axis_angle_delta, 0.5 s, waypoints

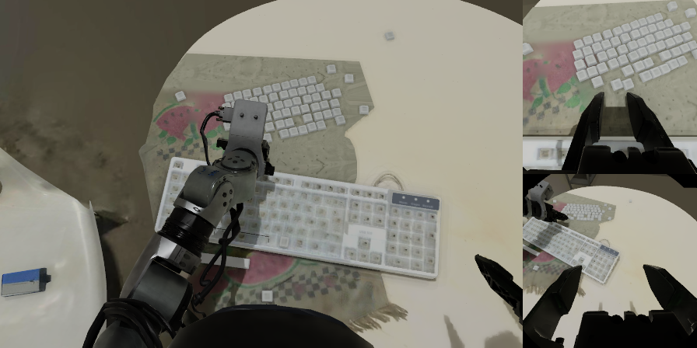R 240 -264 190, 71 36 -61, 43 -90 -4, 82. L 428 65 26, 69 -7 -72, -9 -100 1, 29. Camera 96 17 699, 38 4 -92, 10 -100 0

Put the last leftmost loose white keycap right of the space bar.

right position: 0.0 0.0 0.0; gripper: 8.2
left position: 0.6 -0.6 -1.1; rotation: -0.36 -0.85 -0.38 0.9; gripper: 3.0
